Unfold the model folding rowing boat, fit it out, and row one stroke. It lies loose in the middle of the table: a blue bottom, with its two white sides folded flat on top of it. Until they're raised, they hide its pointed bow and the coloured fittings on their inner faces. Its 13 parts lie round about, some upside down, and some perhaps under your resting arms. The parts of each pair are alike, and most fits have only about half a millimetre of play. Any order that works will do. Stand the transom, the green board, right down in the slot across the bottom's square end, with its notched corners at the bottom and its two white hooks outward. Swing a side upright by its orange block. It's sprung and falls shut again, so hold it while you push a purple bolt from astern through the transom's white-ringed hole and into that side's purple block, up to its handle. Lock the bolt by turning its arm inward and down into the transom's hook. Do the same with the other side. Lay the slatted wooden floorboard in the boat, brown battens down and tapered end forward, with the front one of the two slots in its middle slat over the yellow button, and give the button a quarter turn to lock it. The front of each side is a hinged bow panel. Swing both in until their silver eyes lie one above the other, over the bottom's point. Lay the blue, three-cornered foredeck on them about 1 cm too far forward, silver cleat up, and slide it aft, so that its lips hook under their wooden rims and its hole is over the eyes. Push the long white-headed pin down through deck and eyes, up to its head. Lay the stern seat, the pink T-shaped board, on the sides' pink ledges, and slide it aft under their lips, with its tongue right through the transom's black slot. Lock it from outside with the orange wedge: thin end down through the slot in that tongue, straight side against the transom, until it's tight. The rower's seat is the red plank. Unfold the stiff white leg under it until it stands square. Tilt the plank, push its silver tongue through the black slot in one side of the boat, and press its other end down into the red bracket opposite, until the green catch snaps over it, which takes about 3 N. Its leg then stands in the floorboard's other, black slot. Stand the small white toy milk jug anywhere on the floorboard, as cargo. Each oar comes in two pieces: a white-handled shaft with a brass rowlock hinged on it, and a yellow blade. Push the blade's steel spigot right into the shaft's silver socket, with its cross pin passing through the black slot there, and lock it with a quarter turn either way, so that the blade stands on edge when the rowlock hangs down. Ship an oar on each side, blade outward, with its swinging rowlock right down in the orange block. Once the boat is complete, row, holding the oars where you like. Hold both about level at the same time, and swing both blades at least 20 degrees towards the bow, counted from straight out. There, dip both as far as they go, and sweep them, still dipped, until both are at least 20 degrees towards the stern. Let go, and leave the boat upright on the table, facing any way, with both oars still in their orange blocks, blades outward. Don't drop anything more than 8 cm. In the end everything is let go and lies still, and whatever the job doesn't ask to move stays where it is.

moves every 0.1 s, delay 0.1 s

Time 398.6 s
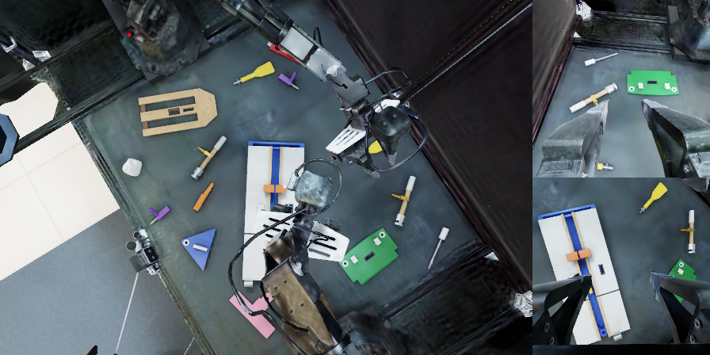C585 R520662247527590533407516532065 L561668265554548431423495437031

L509501481499501497500
L508500481499501496500
L510503478499501496500
L510509473499501496500
L506499479498501496500
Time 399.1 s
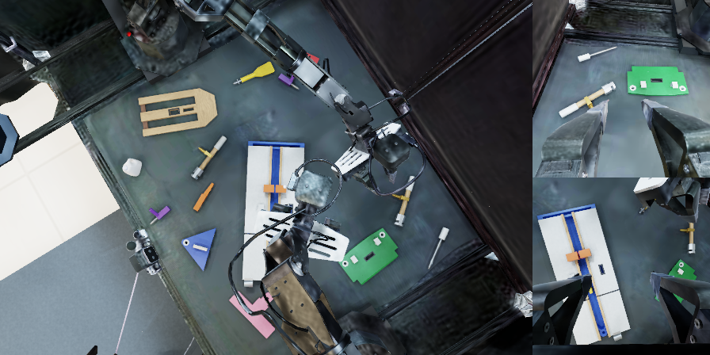C585 R520662247527590533407516532065 L565679258553550432422496437031

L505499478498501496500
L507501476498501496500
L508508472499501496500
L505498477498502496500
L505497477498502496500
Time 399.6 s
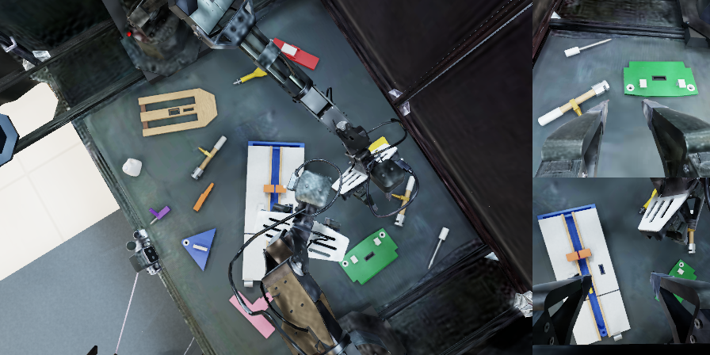C585 R520662247527590533407516532065 L566691249552552432422497438031

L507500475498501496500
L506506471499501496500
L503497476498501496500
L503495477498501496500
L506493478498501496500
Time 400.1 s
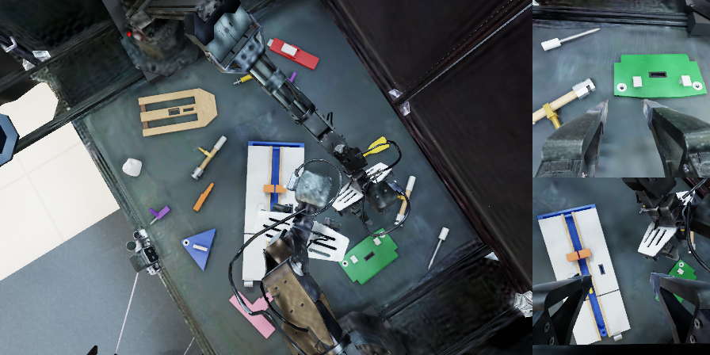C585 R520662247527590533407516532065 L567702241551553432421498439031

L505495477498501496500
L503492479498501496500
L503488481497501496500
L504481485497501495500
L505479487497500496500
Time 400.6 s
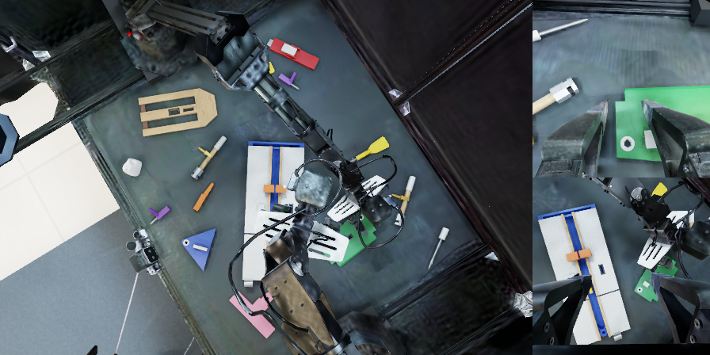C585 R520662247527590533407516532065 L567711236550554433420499439031

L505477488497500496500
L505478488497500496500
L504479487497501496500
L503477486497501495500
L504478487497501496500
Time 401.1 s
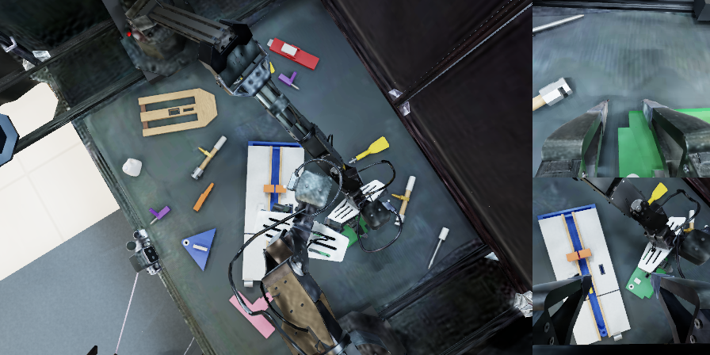C585 R520662247527590533407516532065 L567714234551554433421499439031

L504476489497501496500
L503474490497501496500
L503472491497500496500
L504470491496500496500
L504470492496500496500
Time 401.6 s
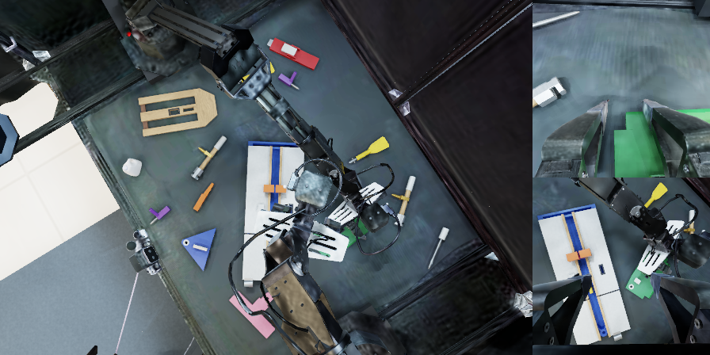C585 R520662247527590533407516532065 L567715233551555433421499439031

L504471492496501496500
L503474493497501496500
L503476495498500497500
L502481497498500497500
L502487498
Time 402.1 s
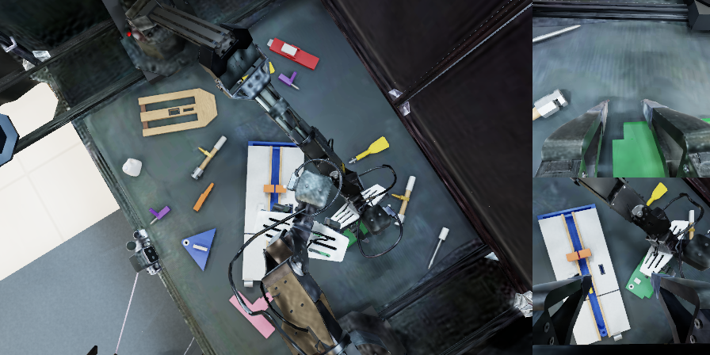C585 R520662247527590533407516532065 L568709231552551431420500440031

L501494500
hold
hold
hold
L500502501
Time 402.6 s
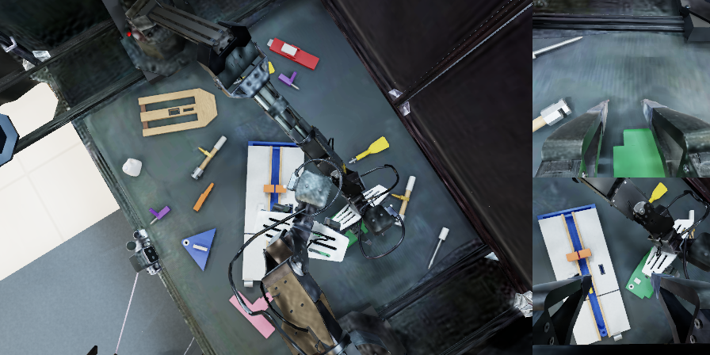C585 R520662247527590533407516532065 L568707230552550431420500440031

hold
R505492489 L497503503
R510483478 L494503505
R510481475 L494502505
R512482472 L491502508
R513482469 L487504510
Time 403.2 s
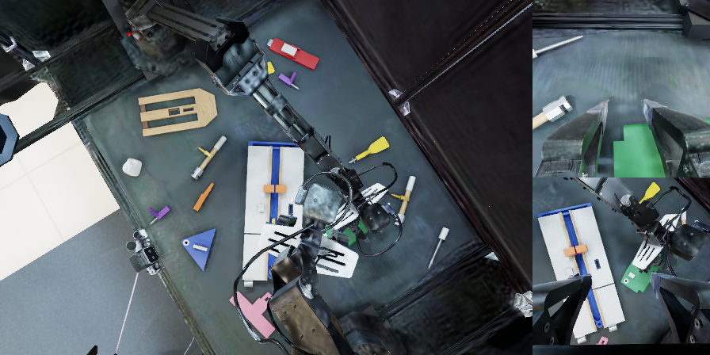C585 R523655240526590534407515532065 L567707232553550431420502440031

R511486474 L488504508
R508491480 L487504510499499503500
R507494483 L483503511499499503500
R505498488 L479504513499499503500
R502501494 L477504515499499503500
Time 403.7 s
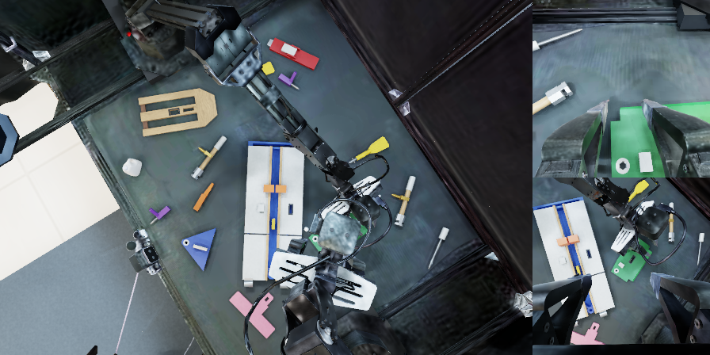C585 R526648231526590535406515532065 L562706237553549431420503440031

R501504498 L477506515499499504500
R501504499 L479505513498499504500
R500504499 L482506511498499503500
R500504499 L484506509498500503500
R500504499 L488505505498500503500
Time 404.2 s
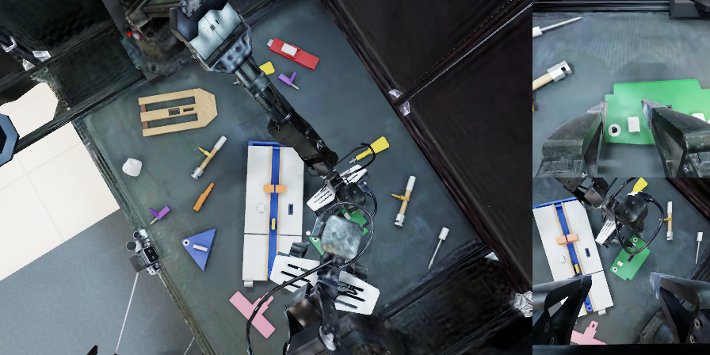C585 R527648231526590534406515532065 L555706243554550432421502439031

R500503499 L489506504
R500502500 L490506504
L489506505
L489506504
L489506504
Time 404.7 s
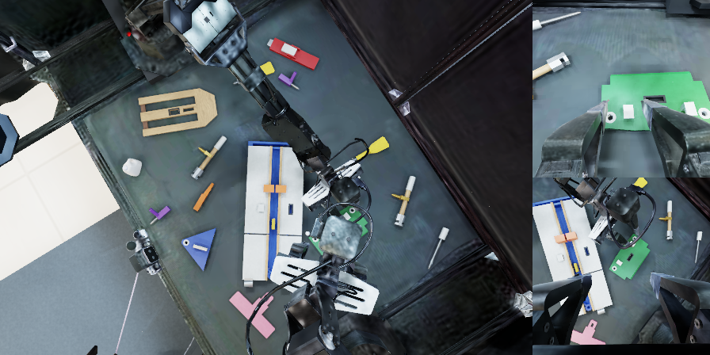C585 R527649231527590534406516531065 L552706245553550432421501439031

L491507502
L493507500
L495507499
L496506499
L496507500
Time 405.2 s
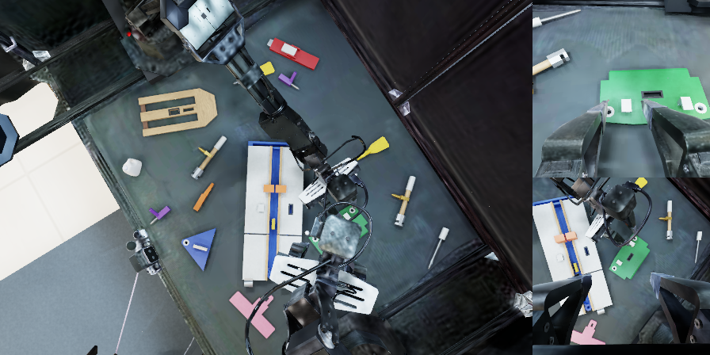C585 R527649231527590533406516531065 L551706246553550432421500439031

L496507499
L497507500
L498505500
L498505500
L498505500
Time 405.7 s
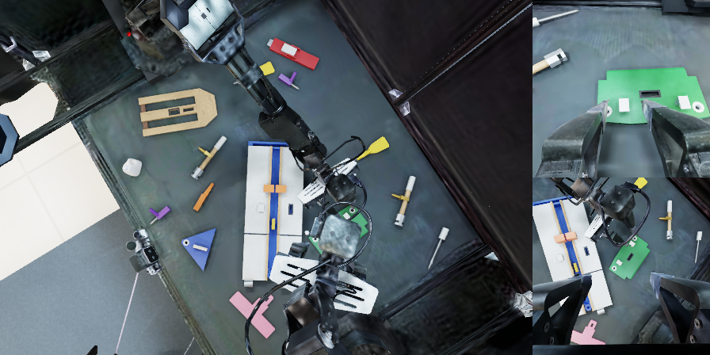C585 R527649231527590533406516531065 L550706246553549431420500440031

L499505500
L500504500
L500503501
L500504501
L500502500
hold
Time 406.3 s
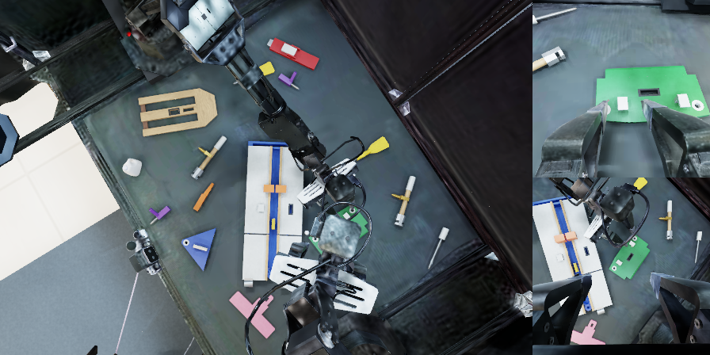C585 R527649231527590533406516531065 L550707246552550431420500440031

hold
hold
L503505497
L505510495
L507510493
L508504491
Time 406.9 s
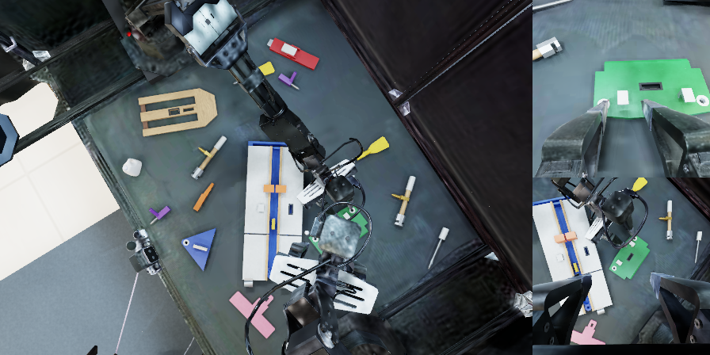C585 R527649231527590533406516531065 L550711246552551431421499439031

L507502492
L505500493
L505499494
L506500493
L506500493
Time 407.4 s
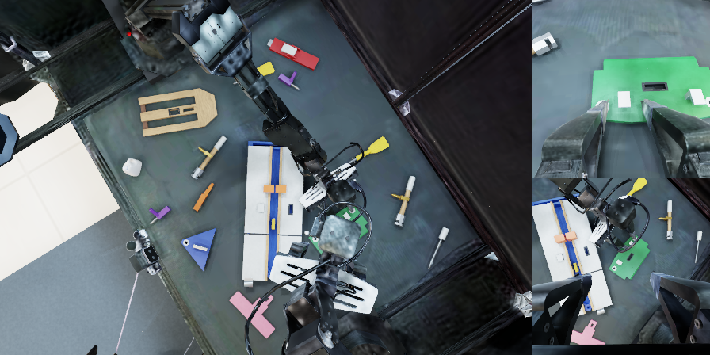C585 R527649231527590533406516531065 L552714244552551431421499439031

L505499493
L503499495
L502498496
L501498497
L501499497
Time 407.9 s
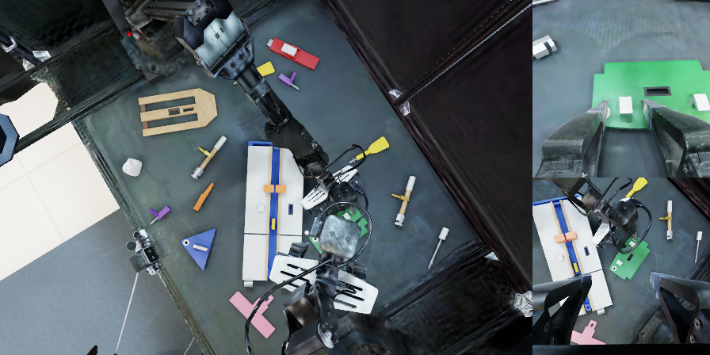C585 R527649231527590533406516531065 L553715243552550431421499439031

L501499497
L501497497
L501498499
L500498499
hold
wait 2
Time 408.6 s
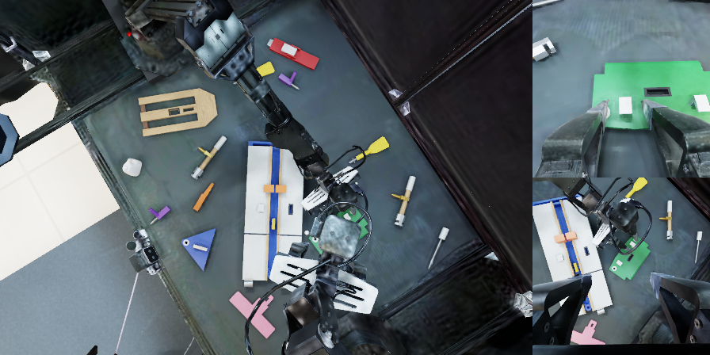C585 R527649231527590533406516531065 L553715242552550431420500439031

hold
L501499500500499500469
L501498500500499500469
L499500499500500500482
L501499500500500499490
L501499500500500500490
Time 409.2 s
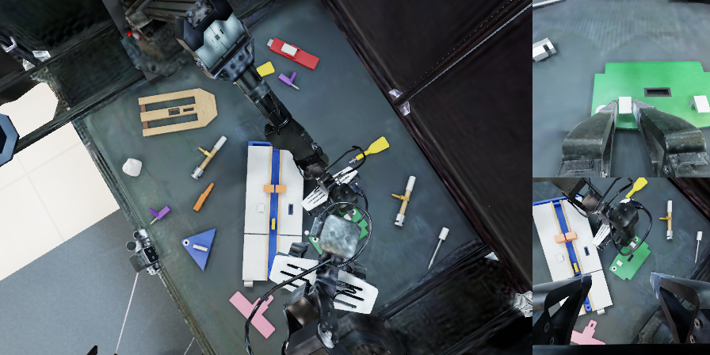C585 R527649231527590533406516531065 L553714242553550431421500439012

L500499500500500500490
L500493501
L501486501
L497477504500499501490
L494470507500498503490
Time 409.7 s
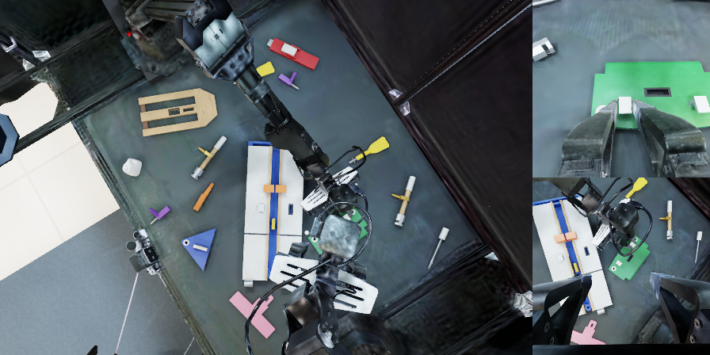C585 R527649231527590533406516531065 L552712243552552432421498439012

L487470512500498506490
L481477518501498508490
L480483520502498508490
L481486521503497508490
L483487520503497507490
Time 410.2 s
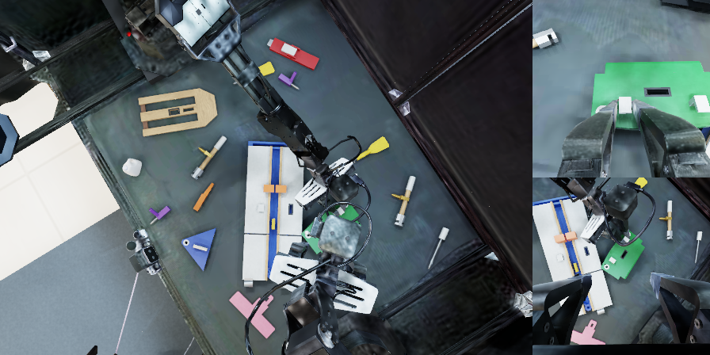C585 R527649231527590533406516531065 L545706248547559434425487435012

L485488521503498506490
L484489520503499506490
L484489521503498507490
L482489522503498507490
L482489525503497508490
